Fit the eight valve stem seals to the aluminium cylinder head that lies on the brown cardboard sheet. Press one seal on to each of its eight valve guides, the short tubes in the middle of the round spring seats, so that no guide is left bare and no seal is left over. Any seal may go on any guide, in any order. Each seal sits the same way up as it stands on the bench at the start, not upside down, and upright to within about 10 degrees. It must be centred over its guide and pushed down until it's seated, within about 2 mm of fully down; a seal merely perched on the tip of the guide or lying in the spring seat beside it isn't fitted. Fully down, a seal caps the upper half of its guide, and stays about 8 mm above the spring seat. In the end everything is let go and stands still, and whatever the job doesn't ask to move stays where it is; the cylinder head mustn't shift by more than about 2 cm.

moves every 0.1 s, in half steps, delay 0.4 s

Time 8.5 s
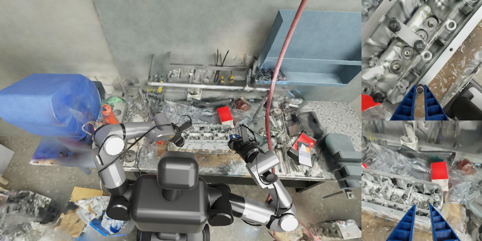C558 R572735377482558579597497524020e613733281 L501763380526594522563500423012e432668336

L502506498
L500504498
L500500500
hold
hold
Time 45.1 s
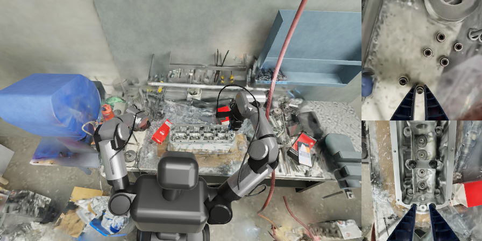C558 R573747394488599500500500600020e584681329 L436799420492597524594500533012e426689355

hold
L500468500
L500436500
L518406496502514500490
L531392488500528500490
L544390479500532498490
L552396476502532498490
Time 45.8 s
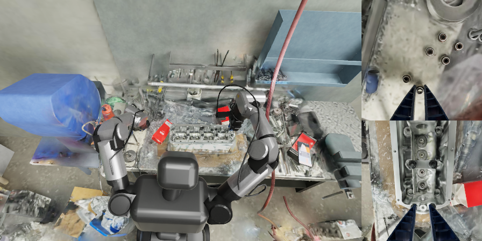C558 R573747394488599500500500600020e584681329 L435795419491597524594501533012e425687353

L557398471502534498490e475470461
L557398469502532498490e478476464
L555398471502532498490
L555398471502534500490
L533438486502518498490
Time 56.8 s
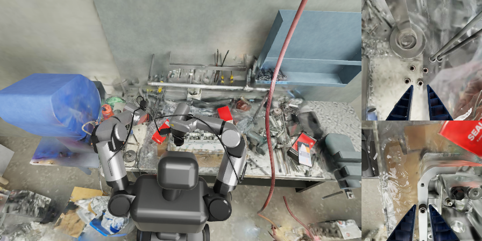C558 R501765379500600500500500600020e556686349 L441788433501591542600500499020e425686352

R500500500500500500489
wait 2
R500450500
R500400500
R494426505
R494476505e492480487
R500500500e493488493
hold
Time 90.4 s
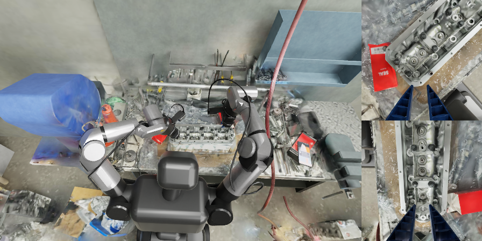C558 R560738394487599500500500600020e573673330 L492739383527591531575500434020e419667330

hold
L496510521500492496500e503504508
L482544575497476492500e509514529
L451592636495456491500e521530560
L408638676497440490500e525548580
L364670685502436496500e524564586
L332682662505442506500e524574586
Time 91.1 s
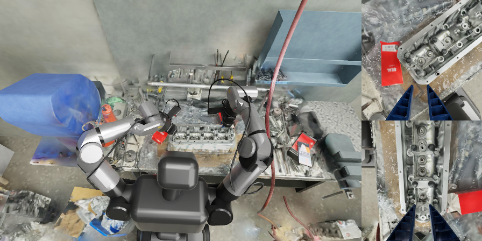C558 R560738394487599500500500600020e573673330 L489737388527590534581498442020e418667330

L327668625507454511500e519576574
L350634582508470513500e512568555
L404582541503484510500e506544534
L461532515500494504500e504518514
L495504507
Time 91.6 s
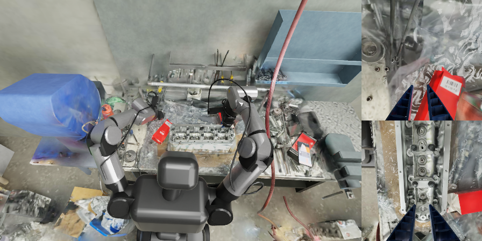C558 R560738394487599500500500600020e573673330 L460773431511588547599495488020e423680347

hold
hold
hold
R494502501e496500502
R478506501498500496500e491500507
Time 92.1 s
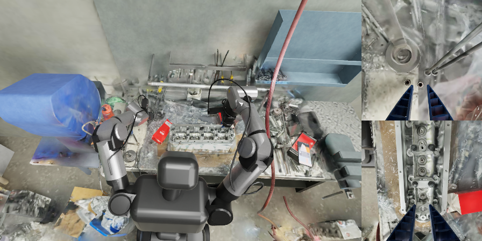C558 R560738394487599500500500600020e573673330 L443788439501587550600500498020e425688354

R454512499497500492500e482502514
R429518496495500493500e476502519
R411522494495498493500e469504524
R398526490497498490500e465506526
R389530483497496490500e463508526
R382530475499494492500e461510529
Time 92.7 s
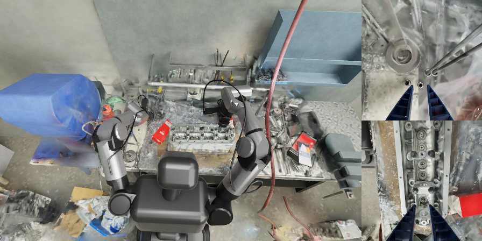C558 R554739394491600499502501600020e571673331 L443788439501587550600500498020e425688354

R382530469501496492500e461512527
R385528463502494496500e463512524
R393524460502494498500e466514522
R407520460e470514520
R421516463502494502500e476512517
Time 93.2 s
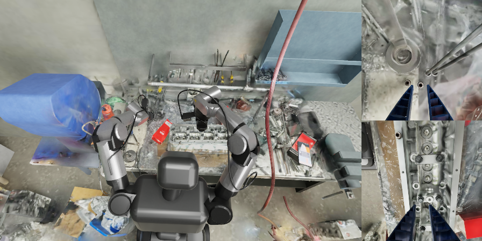C558 R528746390499600498503502600020e562675337 L443788439501587550600500498020e425688354

R442512470e485508510
R465506480e491506507
R485504492e496502502
R496502498
hold
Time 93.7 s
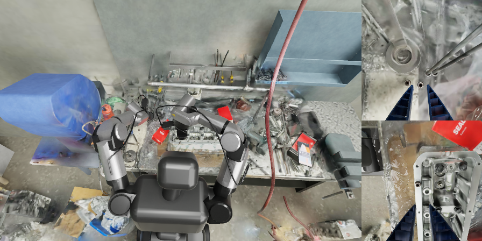C558 R504751381501600500501500600020e554677342 L443788439501587550600500498020e425688354

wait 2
R500530502e509516511
R500582502e520546534
R500594496e522556538
R497552490e512532521
R495512494
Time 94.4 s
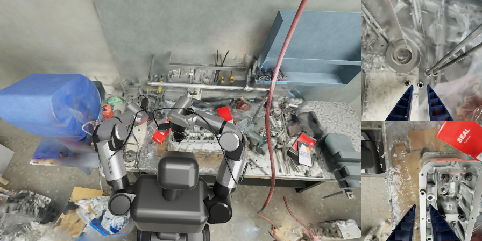C558 R501752380501600501500499600020e553679344 L443788439501587550600500498020e425688354

hold
hold
hold
hold
R500500500500500502480
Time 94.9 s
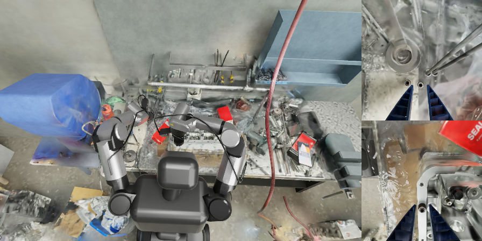C558 R501765380501600500500500600020e556686349 L443788439501587550600500498020e425688354

R500500500500500502480
R502500500500500500490
R500500500500500500490
R500500500500500500490
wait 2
R500450500
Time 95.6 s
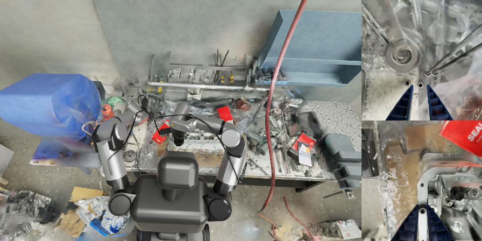C558 R501765379500600500500500600011e556686348 L443788439501587550600500498020e425688354

R500400500
R494424505
R496476504e494480487
Re497488490
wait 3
R509502507e502496498
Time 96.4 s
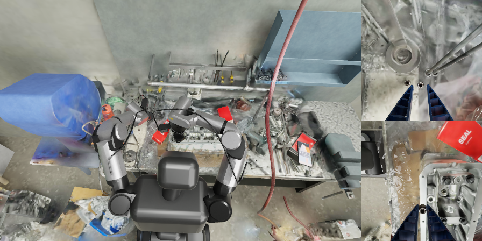C558 R501752379500600500500500600011e555681346 L443788439501587550600500498020e425688354

R539504526e511492491
R578504547498502498490e522486483
R606500560e526484479
R612496562e529484476
R601492553504506502490e528486479
R568492532504504502490e520490484
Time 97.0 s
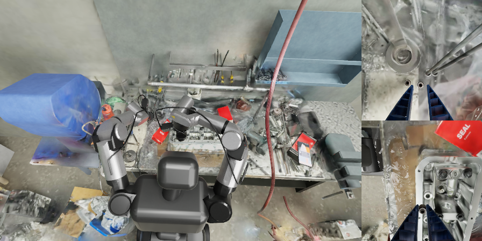C558 R506753382500600499498501600011e556680344 L443788439501587550600500498020e425688354

R532494512e509494491
R506498503
hold
hold
hold
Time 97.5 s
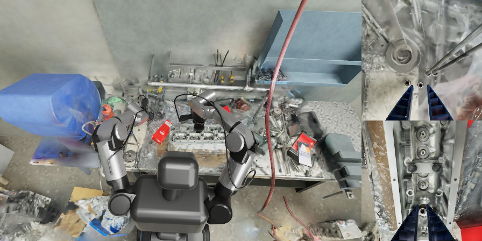C558 R528753394500600500499500600011e562677340 L443788439501587550600500498020e425688354

R502528504e505510507
R505590506500502498490e519536524
R504636498e528558537
R496616486496498502490e526550529
R494554487e516524512
R498510496
hold
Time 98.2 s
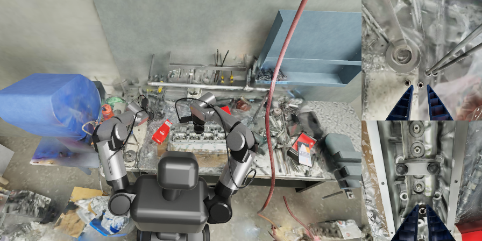C558 R529764396501600502501498600011e564680342 L443788439501587550600500498020e425688354

hold
hold
R502504500
R502506500
R500508500
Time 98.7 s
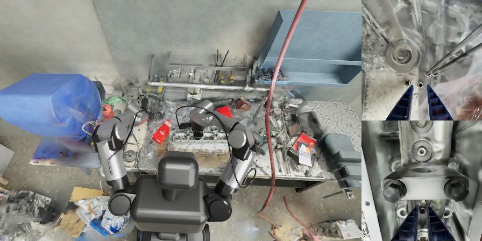C558 R528774394500600500500500600011e566686345 L443788439501587550600500498020e425688354

R500510498
R502510498
R502510498
R500510500
R500510500
R502508500
R502504498
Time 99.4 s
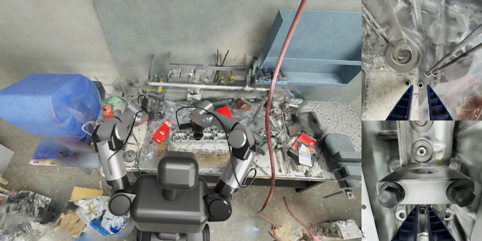C558 R528776394500600501500499600011e567686346 L443788439501587550600500498020e425688354

R502504498
R502504498
R502504498
R502504498
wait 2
R502502498500500500514
R502500498500500500510
R502498500500500498506
hold
R502492498
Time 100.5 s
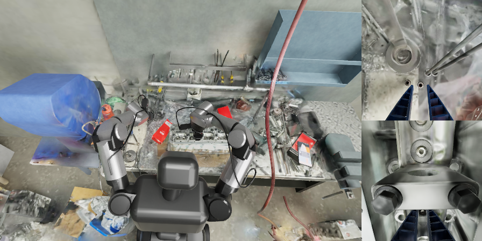C558 R528777394499600501500499600013e567687346 L443788439501587550600500498020e425688354

R500484498
R500446500
R498410500
R495386507
R496380504
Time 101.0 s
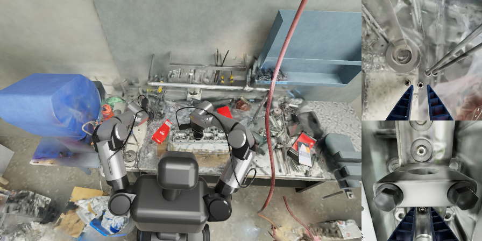C558 R529776394500600501500499600018e566686345 L443788439501587550600500498020e425688354

R496426504
R494476505
hold
hold
hold
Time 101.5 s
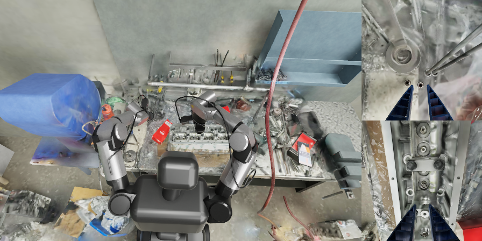C558 R529754394501600500500500600019e565680341 L443788439501587550600500498020e425688354

hold
R520496500e509496493
R572490496502500498500e533484470
R627488485504502496500e560476445
R645492469502504498500e575480431
R624500459498504502500e569488434
R579504467498502504500e545496455
R531502486e520498480
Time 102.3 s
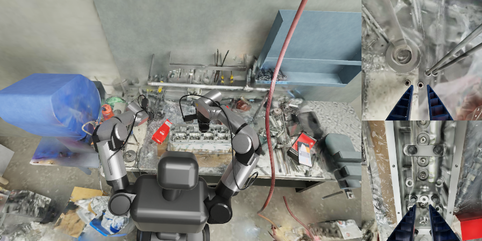C558 R538751393501600501499499600019e569678337 L443788439501587550600500498020e425688354

R504500498
hold
hold
hold
L500524500e507510507
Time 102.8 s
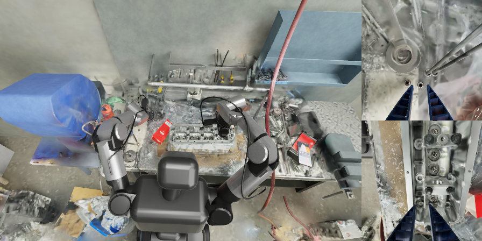C558 R560751387500600500500500600019e581675326 L443788439501587550600500498020e425689354

L500566500e516530520
L495578494e517536524
L493544493e507520511
L496510498
hold
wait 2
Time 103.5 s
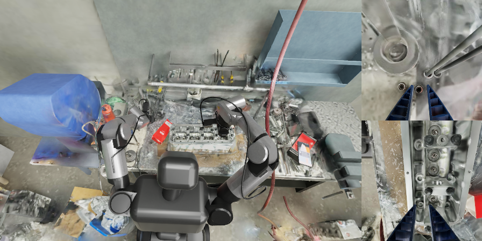C558 R560751387500600501500499600019e581675326 L444798439501587550600500499020e427693357

L500500500500500500480
L500500500500500500480
L500500500500500500489
L500500500500500500489
L500500500500500500489
hold
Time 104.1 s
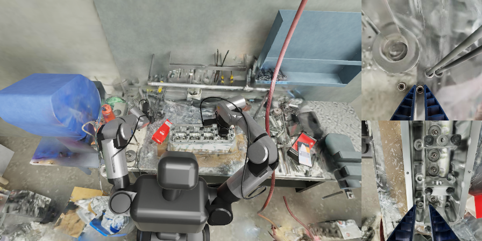C558 R560751387500600501500499600019e581675326 L443799439501587550600500498012e427693357

hold
L502468498
L504436496
L524406485502514498490
L541398469502528498490
L553400456502532498490
L560408447500532498490
L562412443500532498490e457472457
L562412445502532498490e461478460
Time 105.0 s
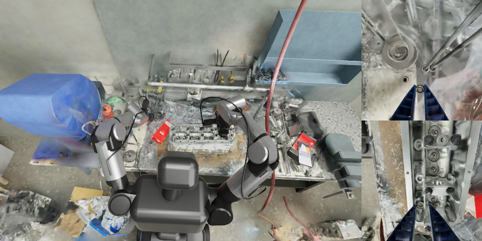C558 R560751387500600501500499600019e581675326 L445785436504587549600501491012e422687352

L562414445502532498490
L562412443500532498490
L562412443500534498490
L562412443502532498490
L537448468502518498490
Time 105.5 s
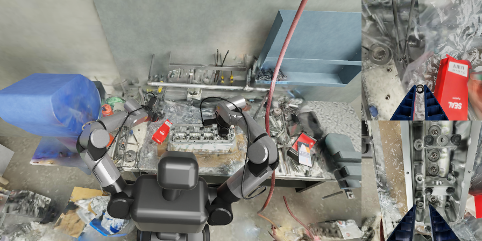C558 R560751387500600501500499600019e581675326 L459763422518587546592501462012e412678341

L513482490
hold
hold
hold
L542506465498516500490e506498501
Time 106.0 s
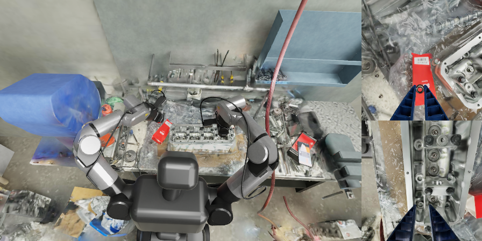C558 R560751387500600501500499600019e581675326 L472745411529586541581500441012e409674335

L628518385498550500490e518492502
L676528313500576500490e529488503
L631526328500564500490e524488499
L553512419500528500490e512494499
L510502483
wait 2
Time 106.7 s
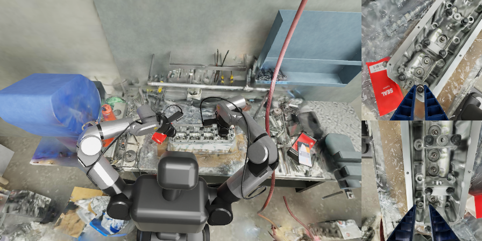C558 R560751387500600501500499600019e581675326 L496749386542587527555500416012e412673336

hold
L502526504e509502507
L504576504e520508520
L501592494e523510526
L497552490e514506515
L500512496
hold
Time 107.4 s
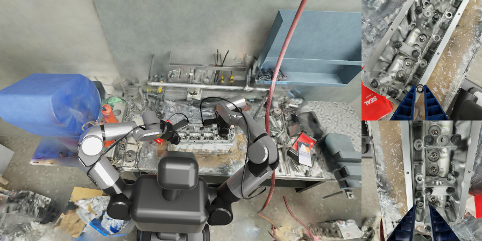C558 R560751387500600501500499600019e581675326 L501754381545586525549500413012e414673336

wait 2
L500504500
L500508500
L498508500
L498508498
L500508500
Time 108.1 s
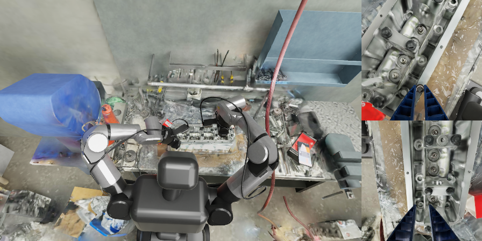C558 R560751387500600501500499600019e581675326 L501763380544587524549500413012e416674339

L500508500
L498506500
L498506498
L498506498
L498506498
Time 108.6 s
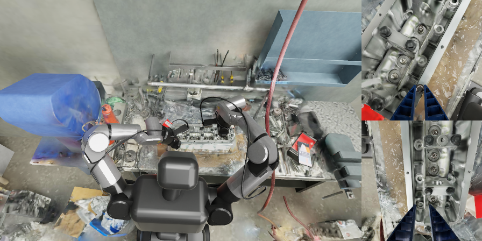C558 R560751387500600501500499600019e581675326 L501764380544586524549500413012e417674339

L500504500
L500500500
hold
hold
hold
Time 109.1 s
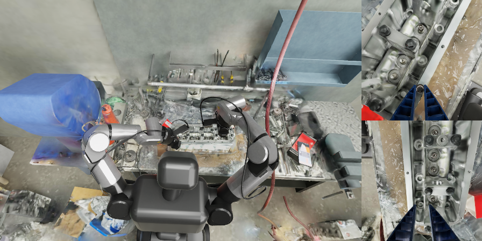C558 R560751387500600501500499600019e581675326 L501765380544586524549500413012e417674339

L500500500500500500514
L500500500500500500509
L500500500500500500505
L500498500
L500490500
L500482500
L500450502500492498500
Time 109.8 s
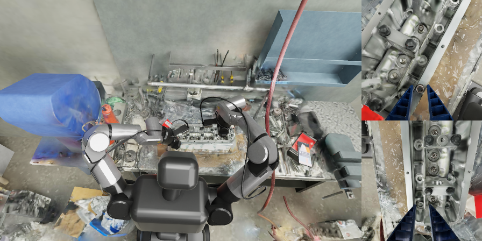C558 R560751387500600501500499600019e581675326 L501765380544586524549500413021e417674339

L502422502502486498500
L487400512504478498500
L466394518502470500500
L450402524502468500500
L444414525504468498500
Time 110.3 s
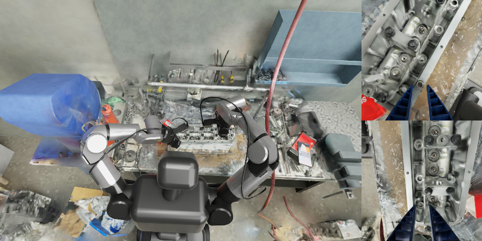C558 R560751387500600501500499600019e581675326 L500758379543587525552499415020e415673337

L466454516502482498500
L491484505
hold
hold
hold
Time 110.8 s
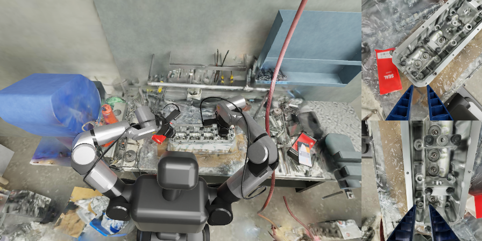C558 R560751387500600501500499600020e581675326 L490736384535586536572500430020e410668327

L496508517498492498500e505502506
L485538560491476495500e517506524
L459580613487456491500e530516551
L421622652485438492500e538530568
L378654667488430497500e543544580
L341668661493430507500e544558584
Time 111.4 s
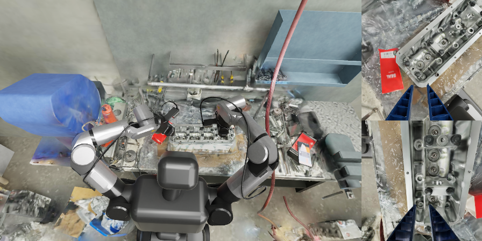C558 R560751387500600501500499600020e581675326 L489737387535586537576497435020e411669328

L321662639499438512500e541566578
L327636609506452515500e534564565
L355600573508466517500e524554548
L410558539506482513500e515536526
L465522514503494506500e507514511
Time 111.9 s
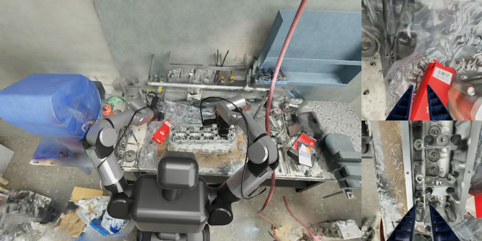C558 R560751387500600501500499600020e581675326 L462770427515588544599491486020e420678345

L494504505
hold
hold
hold
R476496505e491498507
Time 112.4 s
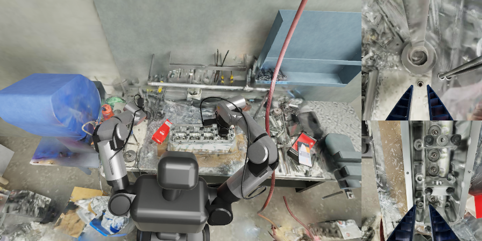C558 R560751387500600501500499600020e581675326 L437788440496587550600500507020e425688354

R411490514504500504500e464490520
R332488513507500509500e432484536
R280494491503496512500e411486545
R268506462497494512500e405494545
R298516443493494513500e416500536
R371516450493496509500e446502522
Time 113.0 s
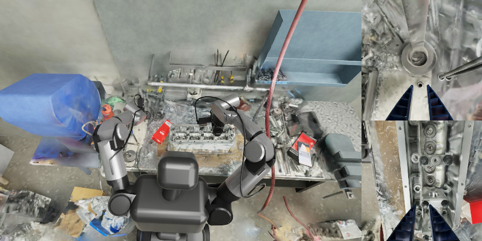C558 R547750389498600503502497600020e576674329 L437788440496587550600500507020e425688354

R451508477e477502509
R491502495
hold
hold
hold
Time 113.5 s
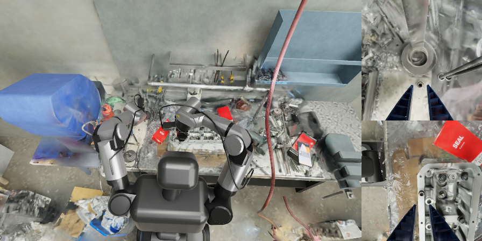C558 R501751380488599501500499600020e557673337 L437788440496587550600500507020e425688354

R502530504e503510510
R500582504e509530529
R502594496e512536533
R501552490e508522519
R499512494
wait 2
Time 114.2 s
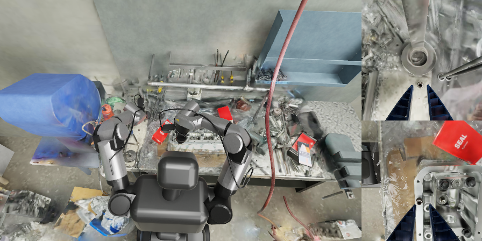C558 R501761381488599501501499600020e558675340 L437788440496587550600500507020e425688354

hold
hold
R498500500500500500480
R498500500500500500480
R500500500500498500490
R500500500500498500490
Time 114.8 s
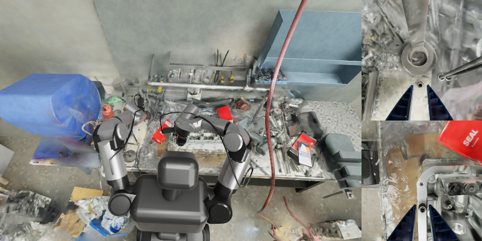C558 R501765380488599500500500600020e559678342 L437788440496587550600500507020e425688354

R500500500500500500490
hold
hold
R500450500
R500400500
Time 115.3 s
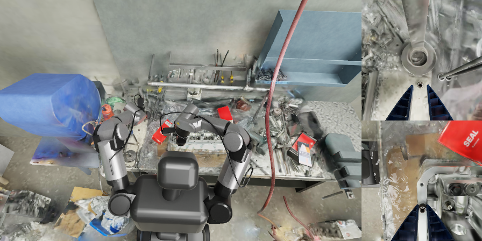C558 R501765380488599500500500600011e559678342 L437788440496587550600500507020e425688354

R495424507
R496476504
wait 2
R520500520e509508505
R568498563e528524515
R611500590e544536519
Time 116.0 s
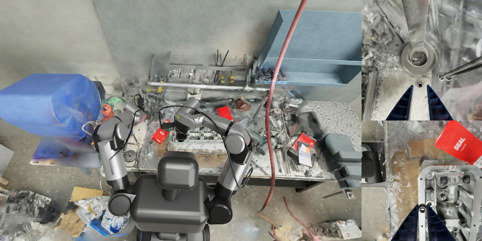C558 R501752380487599500500500600011e559675339 L437788440496587550600500507020e425688354

R601506571e540532514
R548506531e519516506
R511504505
hold
hold
hold
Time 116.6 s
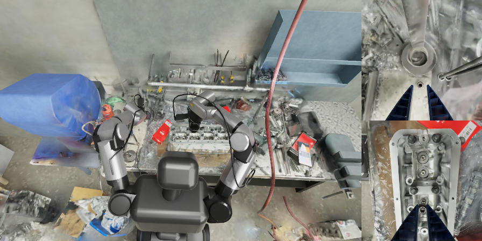C558 R519752394488599500500499600011e565681342 L437788440496587550600500507020e425688354

hold
R503548506e507518511
R503632506e522554532
R501652492e526564533
R498584482e514538518
R495518493
hold
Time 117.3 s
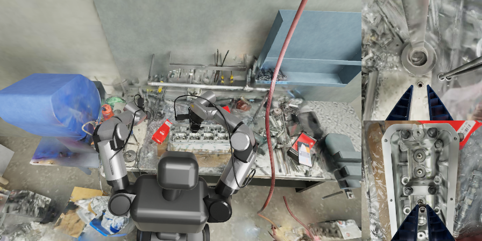C558 R519760396487599502500498600011e567683343 L437788440496587550600500507020e425688354

hold
hold
R500502500
R500504500
R500508500
